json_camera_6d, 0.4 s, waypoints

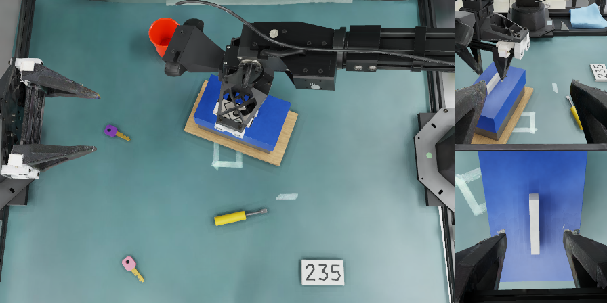R 27 -82 678, -3 20 98, 36 -91 20, 45. L -183 -39 524, 99 3 11, -1 98 -21, 66. Camera 769, -1 -21 -98
{"right": {"position": [0.027, -0.082, 0.678], "rotation": [-0.932, -0.359, 0.048, 0.361, -0.911, 0.200], "gripper": 0.045}, "left": {"position": [-0.183, -0.039, 0.524], "rotation": [0.118, -0.208, -0.971, -0.008, 0.978, -0.210], "gripper": 0.066}}

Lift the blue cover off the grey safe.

{"right": {"position": [0.026, -0.078, 0.696], "rotation": [-0.936, -0.347, 0.062, 0.353, -0.916, 0.193], "gripper": 0.045}, "left": {"position": [-0.183, -0.040, 0.524], "rotation": [0.117, -0.208, -0.971, -0.008, 0.978, -0.210], "gripper": 0.066}}
